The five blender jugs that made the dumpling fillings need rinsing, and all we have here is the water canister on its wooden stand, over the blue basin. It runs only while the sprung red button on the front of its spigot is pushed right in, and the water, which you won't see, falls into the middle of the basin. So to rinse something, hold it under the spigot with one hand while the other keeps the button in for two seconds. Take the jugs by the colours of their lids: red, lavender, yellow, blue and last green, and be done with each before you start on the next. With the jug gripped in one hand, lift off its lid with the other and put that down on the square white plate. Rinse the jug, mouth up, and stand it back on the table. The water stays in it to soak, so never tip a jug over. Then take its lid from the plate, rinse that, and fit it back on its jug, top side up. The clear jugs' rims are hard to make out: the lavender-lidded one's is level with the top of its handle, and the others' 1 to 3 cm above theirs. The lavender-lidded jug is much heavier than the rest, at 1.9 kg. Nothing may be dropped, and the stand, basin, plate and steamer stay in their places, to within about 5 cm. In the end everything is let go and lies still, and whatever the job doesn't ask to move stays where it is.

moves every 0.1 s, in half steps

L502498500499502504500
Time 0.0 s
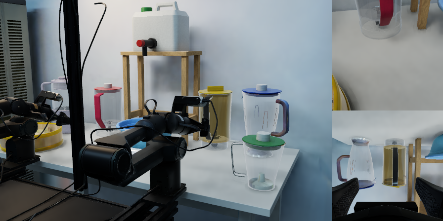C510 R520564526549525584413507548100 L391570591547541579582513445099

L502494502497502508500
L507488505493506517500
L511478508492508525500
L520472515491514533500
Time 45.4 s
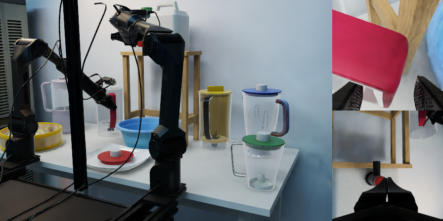C510 R466495589514533593401506512000 L436566635557571541553506416043

L460476457496492501500
L473498439494490499500
L487516425492488499500
L498524425494490499500
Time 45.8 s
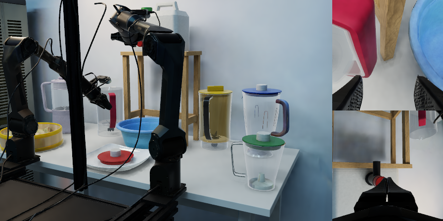C510 R466495589514533593401506512000 L433566623556572540556502417043

L505524428498492498500
L511524431502494498500
L515526428
L511516453
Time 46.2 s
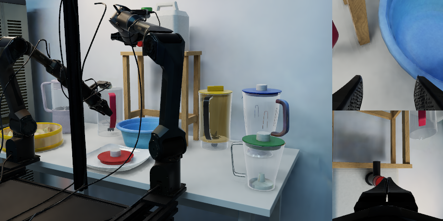C510 R466495589514533593401506512000 L435570610556573539557501418043

L509516455504498499506
L513518445506502499506
L517524432506506499500
L509516453
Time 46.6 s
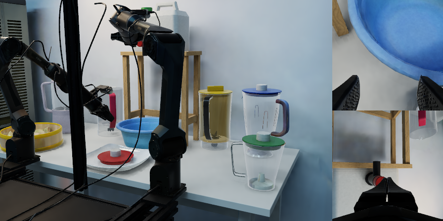C510 R466495589514533593401506512000 L438574600557572538554502416048

L509514453505502497506
L513516445505504495506
L516520434507504495500
L515522431507506495506
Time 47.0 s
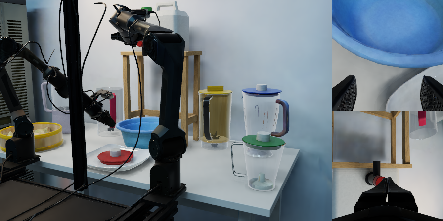C510 R466495589514533593401506512000 L441577589560571536549502413055

L515522429507506495505
L512520437505504495500
L512522437505506495506
L510526435505506497506
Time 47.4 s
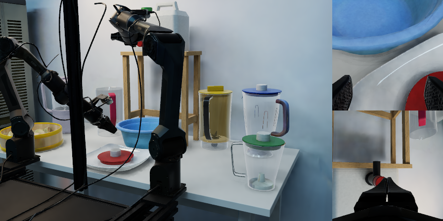C510 R466495589514533593401506512000 L445579576565568533544502410062

L507524442505504497500
L505522440507506497505
L503520444507504497505
L502520450507504497500
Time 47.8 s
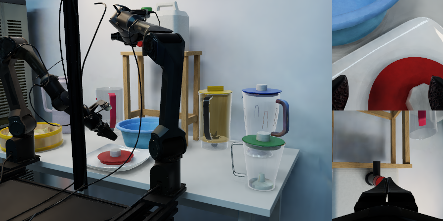C510 R466495589514533593401506512000 L447583564568567530538503408068

L499514469505500497500
L497512477505500497505
L497510479507500497505
L497510481507500497500
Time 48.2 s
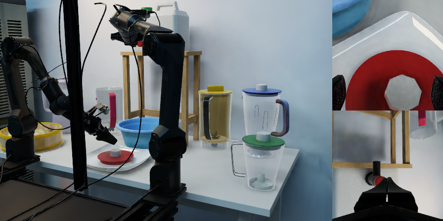C510 R466495589514533593401506512000 L448584558570565529536503407073

L496508485506500499500
L495508491
L495508495
L497506495506498499500
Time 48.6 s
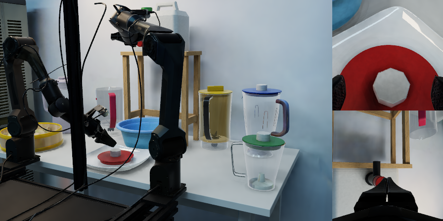C510 R466495589514533593401506512000 L448585555571565528535503406073

L497504493507500497500
L499504494505500497500
L498504500505498497500
L497502504506498499500
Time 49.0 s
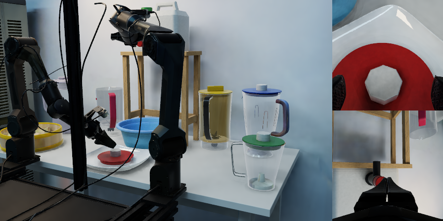C510 R466495589514533593401506512000 L448586553571564528535502406073

L497502508506500499500
L497502508506500499500
L496502510506498499500
L494502509506498499500
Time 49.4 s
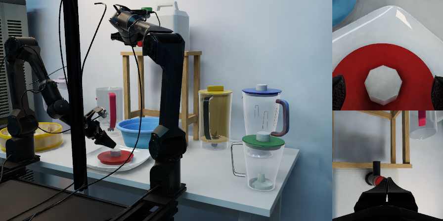C510 R466495589514533593401506512000 L448586553572564529535503406073

L497502508
L497500504
hold
hold
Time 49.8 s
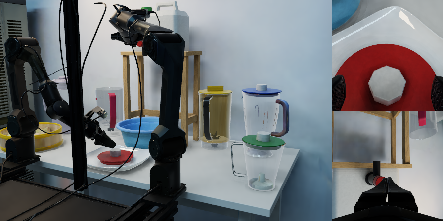C510 R466495589514533593401506512000 L447586554572563530535505406073

hold
L502506502
L506512503
L513524506
L519532509
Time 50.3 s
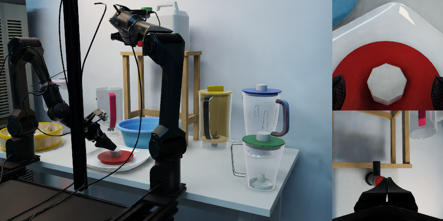C510 R466495589514533593401506512000 L448589554571563530535505406073

L523536510
L525534508
L523526508
L523514506
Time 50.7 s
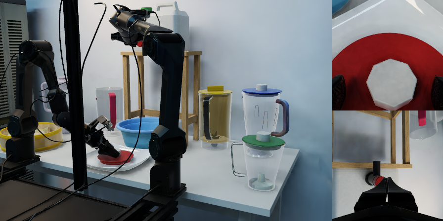C510 R466495589514533593401506512000 L450595555570564530534506406073

L520502503499500496490
L516496501499500496490
L512494500499500496495
L512494500
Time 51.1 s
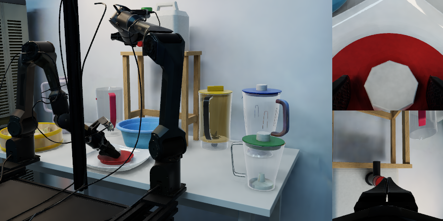C510 R466495589514533593401506512000 L451596556571564530534506406064

L512492500
L510492502
L508494499499498496490
L506496499500500498490
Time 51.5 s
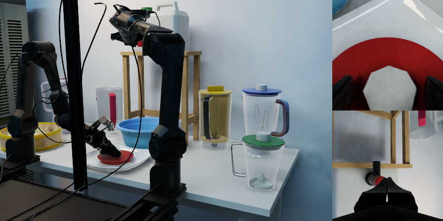C510 R466495589514533593401506512000 L452595556572563530535505406057

L504498501500500498494
hold
hold
hold
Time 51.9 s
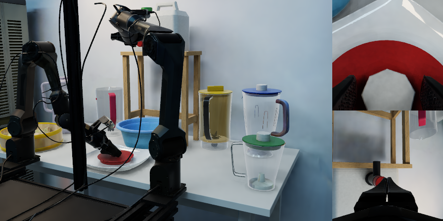C510 R466495589514533593401506512000 L453595556572563530534505406054

L498500500500500500460
L498500500500500500460
L498500500500500500460
L498500500500500500460
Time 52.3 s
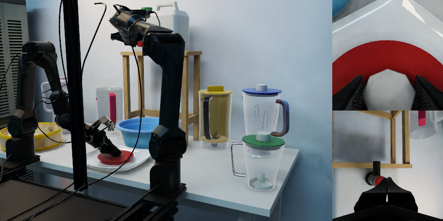C510 R466495589514533593401506512000 L453595556572563530534505406041

L498500500500500500460
L498500502
hold
L500488502
L498476500
L500460498
L500452498
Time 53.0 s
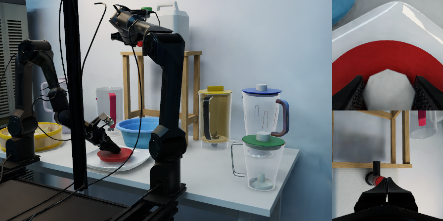C510 R466495589514533593401506512000 L452591556572562530535506406041

L509452493498510502490
L516456488496520499490
L525450484496534499490
L532440479498542498490
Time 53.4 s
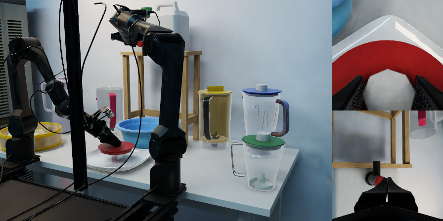C510 R466495589514533593401506512000 L454585556574563522525504403041

L535428485498542498490
L533422493500536498490
L532422515502520498490
L531426535502506500490
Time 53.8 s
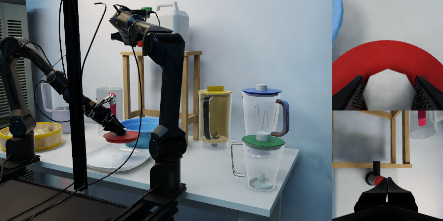C510 R466495589514533593401506512000 L460574556577563509508504400041

L529430545502496500490
L529436557500488500490
L528444567500484500490
L529446573498480500490
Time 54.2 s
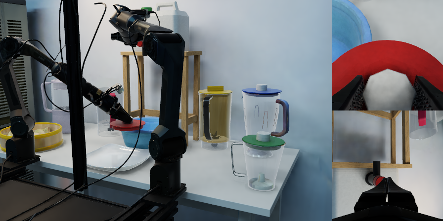C510 R466495589514533593401506512000 L465565566576563514515504401041

L520462552498484500490
L520470554498484502490
L520472564500480502490
L524466577500478502490
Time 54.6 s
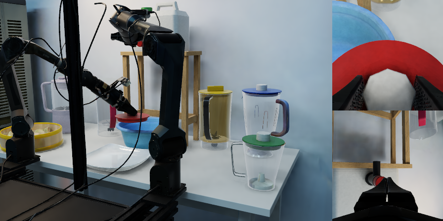C510 R466495589514533593401506512000 L468561576574563522526503403041

L519472558500482500490
R501500504 L517472559500482500490
R505498507 L518474568500478502490
R504498511 L520470578500474502490
